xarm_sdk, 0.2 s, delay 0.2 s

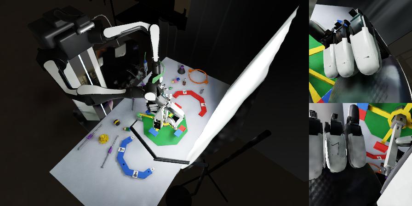R 593 23 210, -16 -33 -93, -65 -67 35, 95, tips 35 127 69, 35 6 77, 23 74 8, 39 72 -5, 53 72 -17. L 517 116 163, 87 1 -50, 2 -100 0, 15, tips 31 -92 69, 31 -51 72, 20 -74 9, 32 -73 -5, 47 -73 -20. Camera 792 -290 1024, -36 40 -84, 74 67 0
right.set_servo_cartesian([593.2, 23.2, 210.2, 159.6, -6.1, -41.8])
right.set_gripper_position(850)
right.move_thumb(35.1, 127.1, 69.2)
right.move_index(35.3, 5.8, 77.2)
right.move_middle(23.3, 73.7, 8.1)
right.move_ring(38.7, 71.9, -4.9)
right.move_little(52.6, 72.3, -16.9)
left.set_servo_cartesian([517.5, 116.2, 162.6, 179.4, -60.3, 1.4])
left.set_gripper_position(131)
left.move_thumb(31.3, -92.5, 69.1)
left.move_index(30.9, -51.0, 71.9)
left.move_middle(19.5, -73.8, 8.9)
left.move_ring(32.1, -72.9, -4.7)
left.move_little(47.3, -72.7, -19.9)

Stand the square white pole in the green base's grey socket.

right.set_servo_cartesian([593.1, 23.4, 210.1, 159.6, -6.1, -41.8])
left.set_servo_cartesian([517.4, 116.3, 150.3, 179.4, -60.2, 1.6])
left.set_gripper_position(0)
left.move_index(30.9, -51.1, 71.8)
